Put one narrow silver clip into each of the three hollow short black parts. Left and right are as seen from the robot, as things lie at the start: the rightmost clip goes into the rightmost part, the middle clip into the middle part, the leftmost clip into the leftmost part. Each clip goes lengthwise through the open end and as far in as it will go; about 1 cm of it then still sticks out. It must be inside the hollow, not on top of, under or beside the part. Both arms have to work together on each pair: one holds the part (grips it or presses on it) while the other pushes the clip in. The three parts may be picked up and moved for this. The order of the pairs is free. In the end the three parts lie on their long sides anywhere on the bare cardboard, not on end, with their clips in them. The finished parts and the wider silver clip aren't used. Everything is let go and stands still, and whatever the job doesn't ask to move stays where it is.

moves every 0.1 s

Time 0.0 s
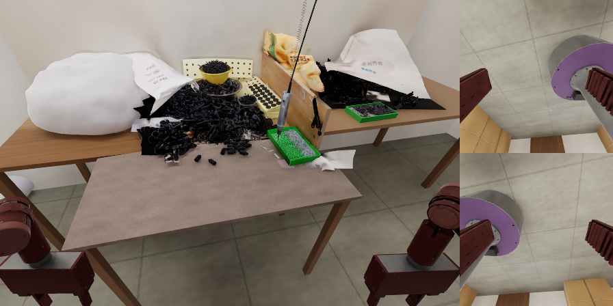C540 R600663296501598481600499503092e655627251 L399661295501598478600499501093e354633249 E500540

R497497508503499501460 L509493508501501500460
R495492518506499502460 L516487516502501500460
R490487529510498502460 L530480528504503500477e508484542
R487483536513496503462 L539476535505503500491e510477553
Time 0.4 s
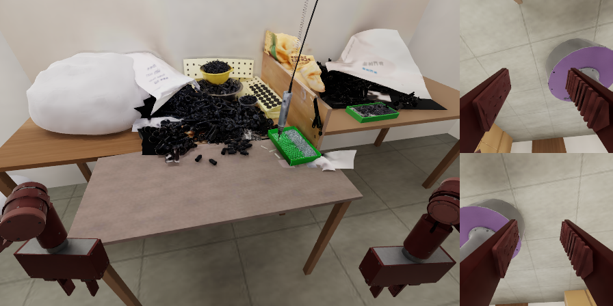C540 R597660304500600492600501506033e654626253 L409655303501598481600499497052e358630261 E500540

R484482539515496503478 L542476541505503500495
R483483539516496503493 L544479542504504500500
R482485537516496504500 L545482541504503500500e523473547
R480485538517496504500 L547484542505503499500e521468545
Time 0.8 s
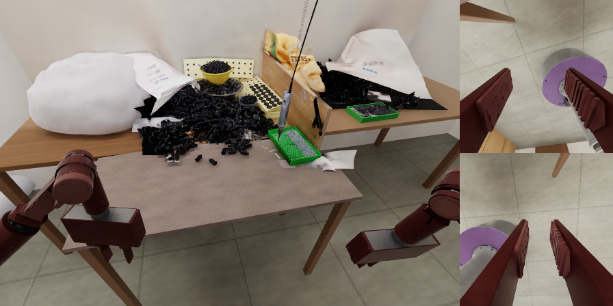C540 R589654320495599515599504512020e652626258 L429647320500599487600499491050e370620282 E500540

R479486535516496503500 L544487542504503500500
R477487534517496503500e484513500 L547489543504503500500
R475489532517495504500e481518495 L548491543504503499500
R474491528516495504500 L548493542503502499500e534471530
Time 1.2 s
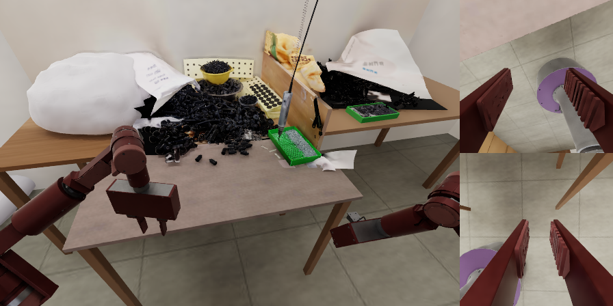C540 R579649334488591539598504520020e647630257 L448643338500600491599499487050e385610296 E500540

R474492527516496504500 L548495542503502500500e537470527
R473493525517496504500 L547495543504503500500
R472495523517496503500e487516485 L549497542504503500500
R471497521516496503500e485518484 L549498542503502500500
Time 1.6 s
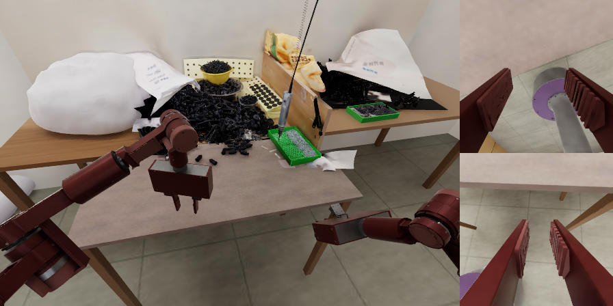C540 R567646345481578559596503528020e643634253 L469642355500600496598499482050e403598306 E500540

R468498518516496504500 L548499542503502500500
R468499517516495503500 L549500542503502499500
R475501511512496502500 L537500532
R483501507509498502500 L526500522502501500500
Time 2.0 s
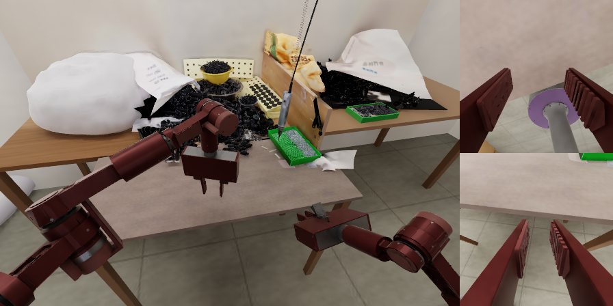C540 R555646351474563573594500534020e640638247 L486642370500600499598500479050e423586309 E500540

R493500504505499501500 L512500511
L504500503
R502499502e497502499
R502499502e496502499
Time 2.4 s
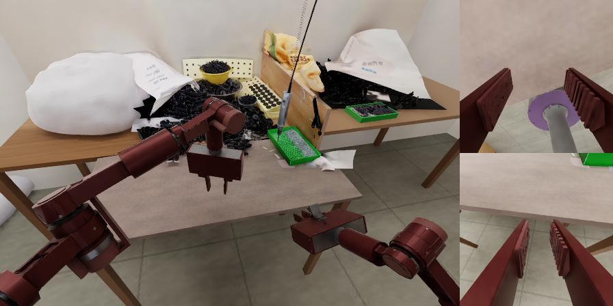C540 R553647351473561574594500535020e640639246 L489642372500600500598500479050e427584308 E500540

R501498501
R501499501
hold
B505500501
B510500501
B515500500
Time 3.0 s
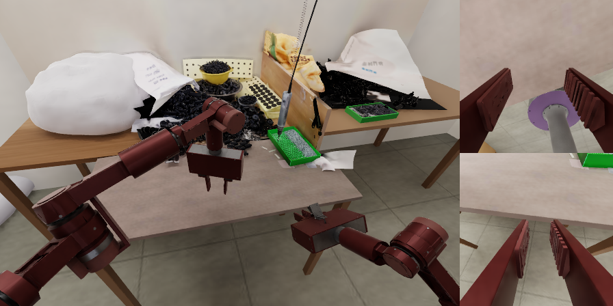C540 R553646352473561574594500535020e639640246 L489642373500600500598500479050e427584309 E500540

B518500500
B519500500
B520500500
B520500500
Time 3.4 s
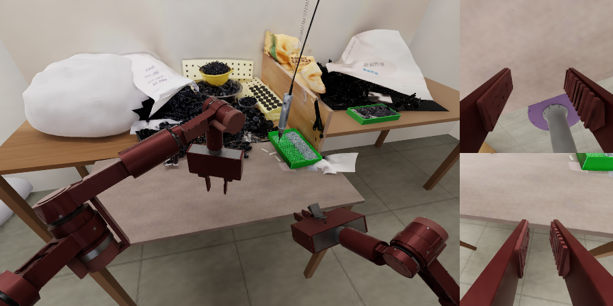C539 R553643353472561574594500535020e640636248 L489639374500600500598500479050e427581310 E500540

B520500500
B520500500
B520500500
B520500500
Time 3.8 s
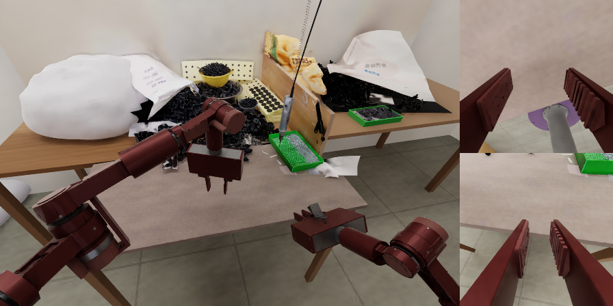C540 R553645353472561574594500535020e640639247 L489641373500600500598500479050e427583309 E500540

B520500500
B520500500
B519500500
B519500501
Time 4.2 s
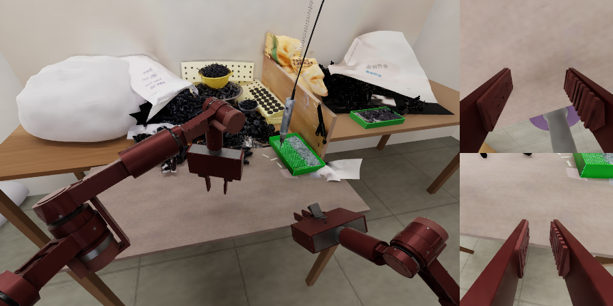C540 R553645351472561574594500535020e639638246 L488641372500600500598500479050e427583308 E500540

B519500500
B520500500
B520500500
B520500500
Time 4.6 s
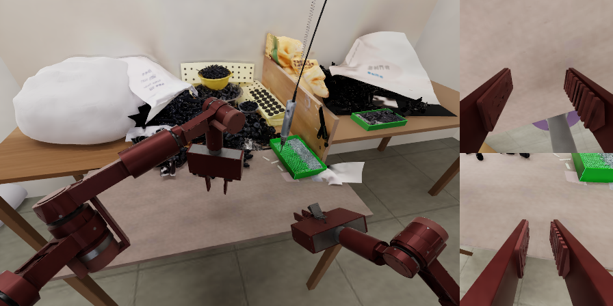C540 R553645350473561574594500534020e638639243 L489641372500600500598500478050e426583308 E500540

B520500500
B520500500
B520500500
B520500500
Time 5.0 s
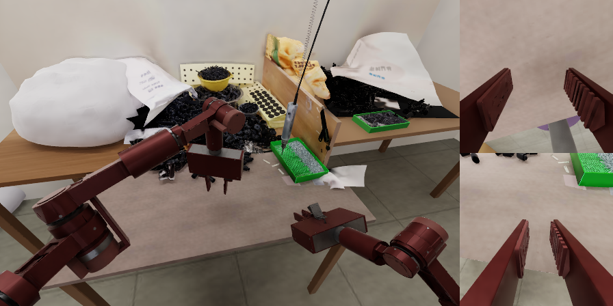C539 R554646350473561574594500535020e641640244 L490642371500600500598500479050e428584307 E500540

B520500500
B519500500
B519500500
B519500500
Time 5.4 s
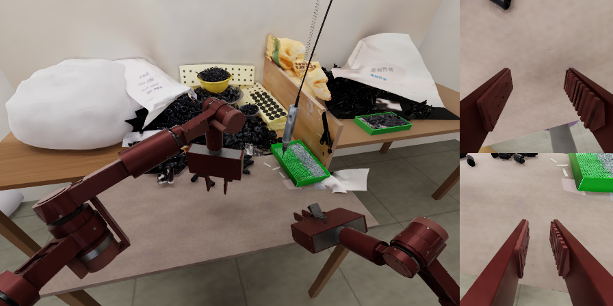C539 R555642353473561574594500534020e641636247 L491638375500600500598500478050e429580312 E500540

B520500500
B520500500
B520500500
B520500500
